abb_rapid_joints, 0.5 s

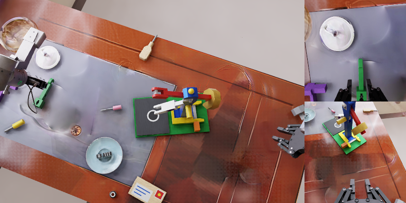R joints 105 71 -126 -82 54 -7 57, 450 -288 211, 19 69 -70, 98 -20 7, 20. L joints -95 79 125 -98 -107 42 19, 391 445 73, 27 0 -96, -5 -100 -1, 29. Camera 149 -37 1093, 29 11 -95, 35 -94 0
T_ROB_R: MoveAbsJ [104.5,70.8,-126.4,-82.1,53.8,-7.0,57.3], vmax, fine, tool0;
T_ROB_R: g_MoveTo 20.2;
T_ROB_L: MoveAbsJ [-95.1,78.9,125.4,-97.9,-106.6,42.3,19.1], vmax, fine, tool0;
T_ROB_L: g_MoveTo 29.0;

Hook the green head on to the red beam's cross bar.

T_ROB_R: g_MoveTo 19.9;
T_ROB_L: MoveAbsJ [-92.6,76.6,126.4,-96.4,-106.9,39.0,18.2], vmax, fine, tool0;
T_ROB_L: g_MoveTo 27.9;
